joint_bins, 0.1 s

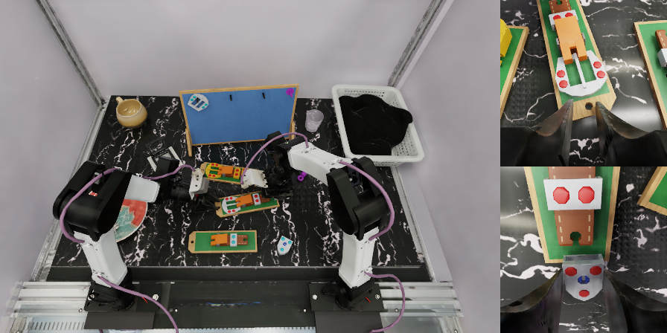R joints 27 113 77 -50 -14 -75, 322 -136 27, -4 24 -97, 98 21 1, 38. L joints -16 109 42 12 68 53, 280 70 27, -5 -95 -31, -100 6 -1, 22. Camera -124 -21 889, 54 -2 -84, 0 -100 2

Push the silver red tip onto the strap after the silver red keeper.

129 128 128 128 128 129 77 128 129 128 128 128 128 67
